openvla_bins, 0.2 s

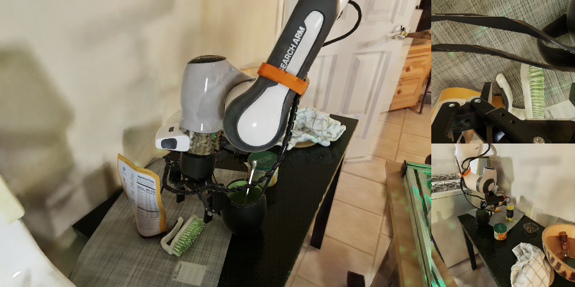R -51 157 646, -10 89 43, 73 36 -58, 88. Camera 540, -5 -84 -55

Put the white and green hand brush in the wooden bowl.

128 128 128 129 127 128 255
